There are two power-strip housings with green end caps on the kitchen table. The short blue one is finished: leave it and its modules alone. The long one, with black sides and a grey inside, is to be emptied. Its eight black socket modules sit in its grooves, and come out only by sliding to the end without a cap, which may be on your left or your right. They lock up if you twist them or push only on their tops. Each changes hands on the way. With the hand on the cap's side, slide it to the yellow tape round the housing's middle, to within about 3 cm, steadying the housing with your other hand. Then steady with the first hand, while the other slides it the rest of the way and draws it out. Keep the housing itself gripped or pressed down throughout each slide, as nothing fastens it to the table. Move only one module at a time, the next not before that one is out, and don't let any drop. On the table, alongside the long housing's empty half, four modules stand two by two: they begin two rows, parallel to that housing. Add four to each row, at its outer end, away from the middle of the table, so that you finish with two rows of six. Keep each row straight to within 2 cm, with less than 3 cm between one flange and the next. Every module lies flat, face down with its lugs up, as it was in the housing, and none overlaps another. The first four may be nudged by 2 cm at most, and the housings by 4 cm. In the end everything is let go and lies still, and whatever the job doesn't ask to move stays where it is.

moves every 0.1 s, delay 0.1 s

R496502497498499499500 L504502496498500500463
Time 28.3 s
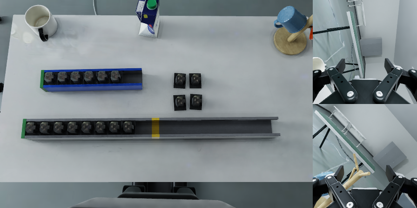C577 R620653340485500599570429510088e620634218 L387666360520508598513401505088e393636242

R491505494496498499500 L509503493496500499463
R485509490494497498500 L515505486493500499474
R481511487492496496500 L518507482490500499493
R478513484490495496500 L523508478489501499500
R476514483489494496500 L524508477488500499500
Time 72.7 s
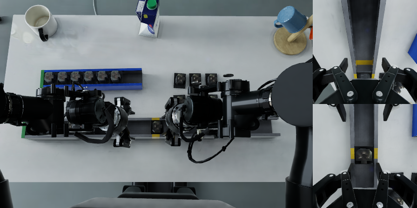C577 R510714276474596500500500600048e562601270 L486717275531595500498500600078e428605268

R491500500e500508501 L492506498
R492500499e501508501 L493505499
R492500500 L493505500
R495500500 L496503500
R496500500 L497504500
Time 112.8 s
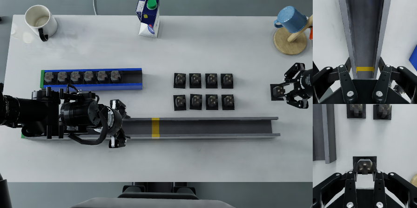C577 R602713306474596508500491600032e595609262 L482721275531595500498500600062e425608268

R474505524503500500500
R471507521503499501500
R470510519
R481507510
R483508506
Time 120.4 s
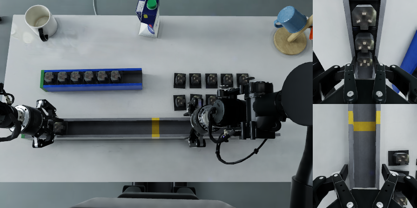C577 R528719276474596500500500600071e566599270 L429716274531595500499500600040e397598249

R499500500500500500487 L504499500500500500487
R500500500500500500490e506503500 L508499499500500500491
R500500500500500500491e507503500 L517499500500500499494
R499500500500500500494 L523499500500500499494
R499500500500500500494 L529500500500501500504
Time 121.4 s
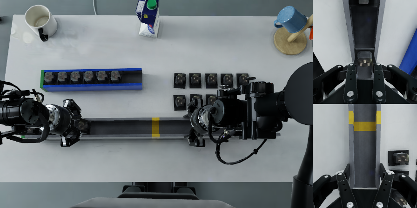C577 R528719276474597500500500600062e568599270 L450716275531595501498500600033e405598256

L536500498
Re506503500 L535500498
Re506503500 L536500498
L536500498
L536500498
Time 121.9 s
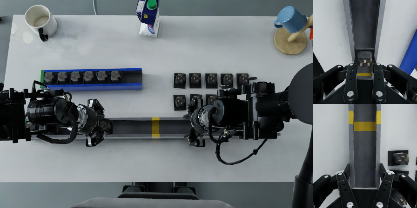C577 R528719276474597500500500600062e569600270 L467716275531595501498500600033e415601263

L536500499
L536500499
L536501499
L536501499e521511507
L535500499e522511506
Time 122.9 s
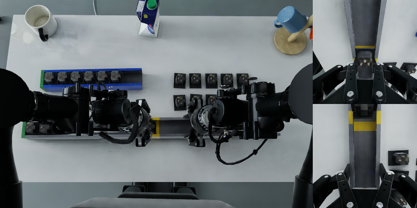C577 R528719276474597500500500600062e569600270 L501716275531595500499500600033e437608270

L512500499
L506500500500500500514
L503500499500500500514
R500500500500500500516 L499500499499499500540e503496500
R500500500500500500516 L498500499499500500535e502495500
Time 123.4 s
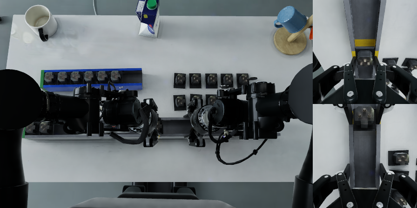C577 R527719276474596500500500600066e569600270 L506716275531595500498501600056e441609270

R498496500500500500512 L493500500500501500522
R496491500 L490499500501500500506
R489488501e501494499 L482499500
R483488501e497496499 L477499500
R475492500500501500494 L472500501
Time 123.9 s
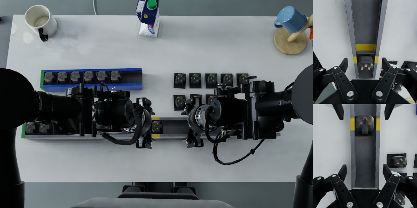C577 R524716276474597500500500600078e569598269 L500716275531595501499500600078e438607270

R471496500500500500494 L471501500
R481498501500499500487 L482501500
R485500501500500499487 L484502499
R483501501500500499487e496510502 L483503499
R481500501501499500487e498511502 L481503499
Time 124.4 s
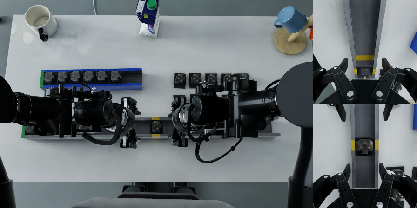C577 R514714276474597499500501600061e563599270 L490717275531595501499499600078e430606269

R489500500500500501487 L489502498
R491501500500500500491 L492504498
R491502500 L492505498
R491501499 L492505498
R493501500 L493504498
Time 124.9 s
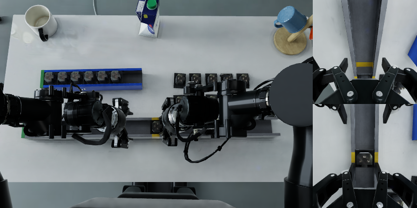C577 R507714276474596500500500600046e561602271 L484718275531595501498499600078e427606268

R493501500e500507501 L493504498
R495501500e502507501 L496503498
R495501501 L498504498
R495501502 L498506499
R496501500 L498505500
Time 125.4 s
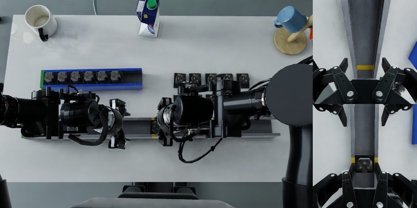C577 R504714276474597500500500600046e561604271 L482720275531595501498500600078e426607268

L499502499
hold
hold
R501501500500501500494 L500500499499500500494
R501501500500501500494 L500500499499500500494
R501501500500500500487 L500500500500500500487
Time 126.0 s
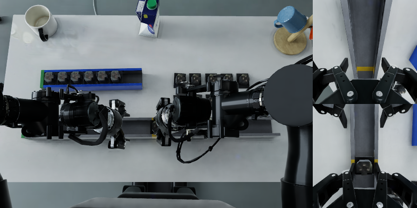C577 R504714276474597500500500600043e560604271 L482721274531595500498500600075e425607268

R501500500500500500487 L500500500500500500487
R505500500500500500487 L500500500500500500487
R509499500500500500491 L500500500500500500490
R517500501500500500494 L500500499500500500491
R522500501500500500494 L500500499500500500494
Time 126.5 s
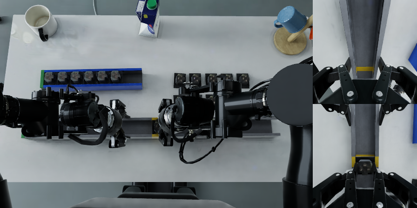C577 R507714276474596500499500600032e563603271 L481721275531595501498500600062e425607268

R529500501500501500504 L500500499499500500494
R534500500 L500500499499500500504
R537499501
R537500501
R536500501
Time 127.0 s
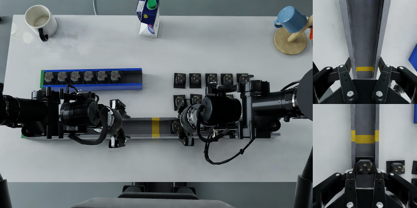C577 R522714276474596500500500600032e573601269 L481721275531595501498500600062e425607268

R535499500e529497491
R536499500e530498490
R536500500
R536500500
R536500500
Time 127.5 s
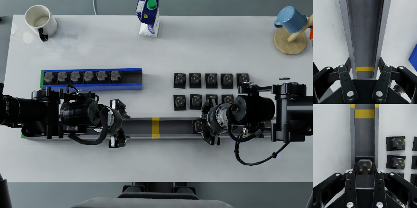C577 R540714276474596500500500600032e586599265 L481721275531595501498500600062e425607268

R535500500
R535500501
R536499501
R536499501
R535499501
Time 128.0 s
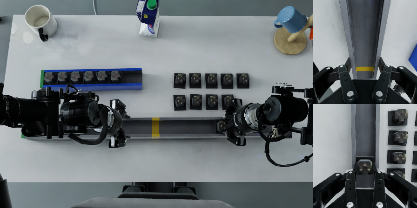C577 R558714276474596499500501600032e596596258 L481721275531595500498500600062e425607268

R536500501e521501484
R536500501e520502484
R535500501
R535500501
R536500500
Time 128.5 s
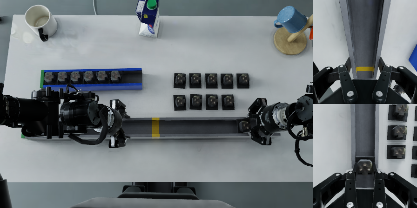C577 R575714276474596500500500600032e604596251 L481721275531595500498500600062e425607268

R536500500
R537500501
R537500501
R537500500
R537501500
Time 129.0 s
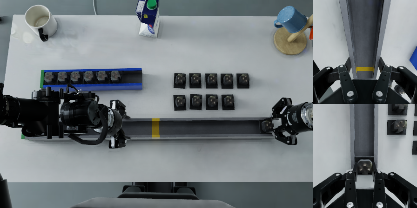C577 R593714277473596499500500600032e609598247 L482721274531595500498501600063e426607268

R537501500
R532500500
R527500500e498504504
R521500502e495504508
R519499505
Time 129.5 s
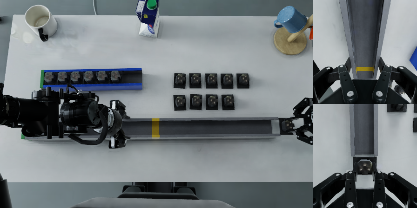C577 R609714277473596500501500600032e610601246 L481721274531595500498501600062e426607268

R512497513
R507496520
R498496528
R493497530e475509527
R483499529e466506532
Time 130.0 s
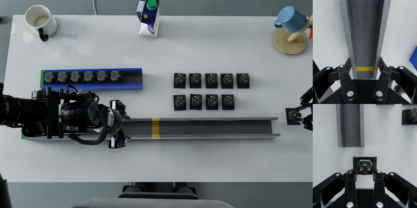C577 R612712286473596500502500600032e607604251 L481721274531595500498501600062e426607268

R482501523499497497500
R475503518
R472504516
R469506512
R468507509
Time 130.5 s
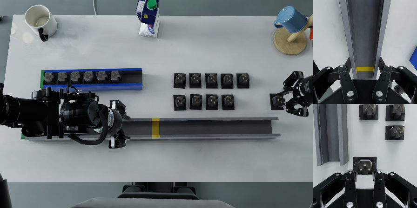C577 R600714297474597500501500600032e593606263 L481721274531595500498501600062e426607268

R467509507
R467511506
R480507503
R484508501
R484511501
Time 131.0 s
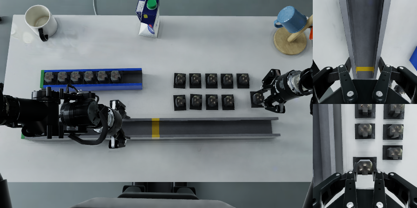C577 R587718300475597500500500600032e586607266 L481721274531595500498501600062e426607268

R482512499
R489508499
R493508500
R494509500
R495509500
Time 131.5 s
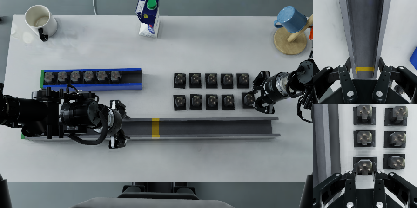C577 R581723300474597500500500600032e583610268 L481721274531595500498501600062e426607268

R496507500
R496507501
R497505501
R498505501
R498506501
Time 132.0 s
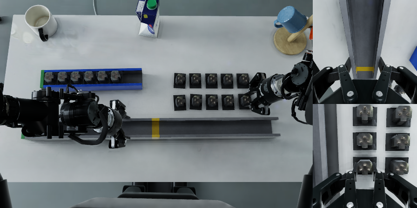C577 R580726300474597499500501600032e582613268 L481721274531595500498501600062e426607268

R498505500500500500514
R499502500500500500514
R500500501501500500510
R500500500
hold
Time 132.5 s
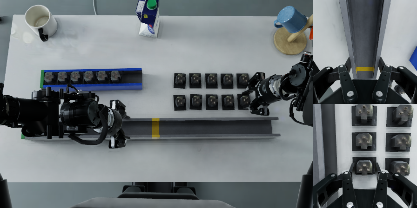C577 R579727300474597500500500600045e582614268 L481721274531595500498501600062e426607268

hold
hold
R501494500 L500500500500500500517
R503489500 L500500500500500500517
R502481499500500501533 L493493499500500500512
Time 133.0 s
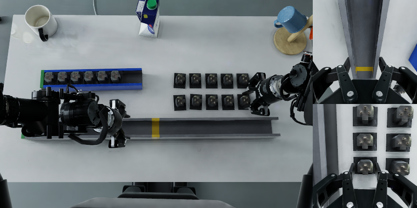C577 R580725300474597500500500600045e582610268 L481721275531595501498500600076e424606267

R500476495499500500533 L487485498
R491476491500500500521 L477487497
R482479488500501500505 L470492498
R475485486 L466497498499500500494
R471489486 L466498498499500500494
